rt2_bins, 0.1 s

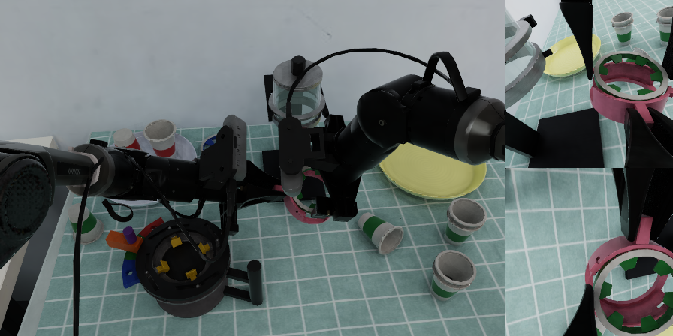R 417 -20 113, 29 27 -92, 95 0 31, 76. L 421 39 102, 12 -91 -39, -95 0 -30, 10. Camera 17 49 586, 68 4 -73, 1 -100 -4

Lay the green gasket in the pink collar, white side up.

0 129 129 125 128 127 129 77 128 128 128 128 128 128 255
